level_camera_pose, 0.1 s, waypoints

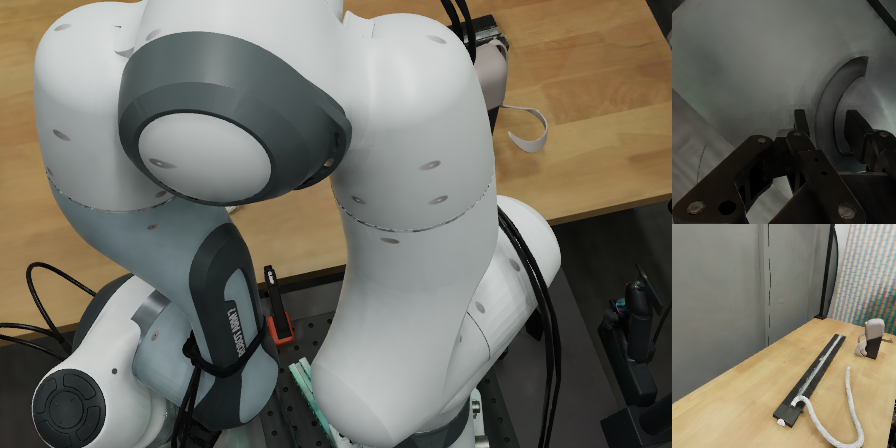R -183 1037 248, 13 97 23, 87 0 -49, 34. Camera 1057, 0 90 44, 100 0 0
R454759312513597523587500451034

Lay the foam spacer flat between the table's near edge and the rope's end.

R454760312513596523587500451029
